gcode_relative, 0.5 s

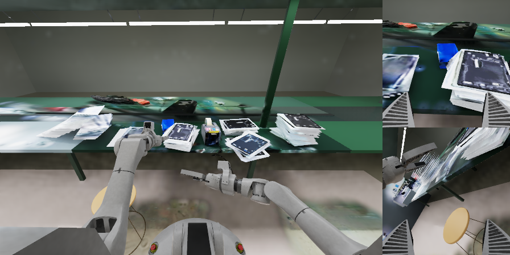R 291 39 63, 47 85 -24, 43 -46 -78, 119. L 509 239 159, 89 1 -45, 2 -100 1, 119. Base. Camera -243 25 614, 89 0 -46, 0 -100 -1

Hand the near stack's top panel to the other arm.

T1 G91 G1 X-44.8 Y-54.1 Z6.2 A20.1 B12.5 C-2.7 S119.2
